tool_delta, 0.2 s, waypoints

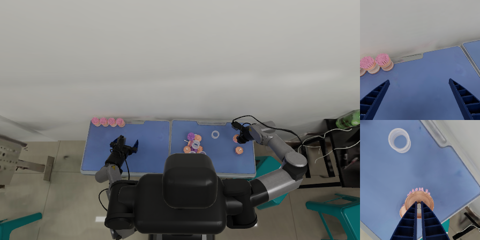R 380 1240 349, -16 98 14, 65 0 76, 6. L -330 1181 320, 19 56 81, 97 1 -23, 102. Camera 1364, -1 93 36, 100 1 0

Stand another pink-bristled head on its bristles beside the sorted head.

R479517520499500501494
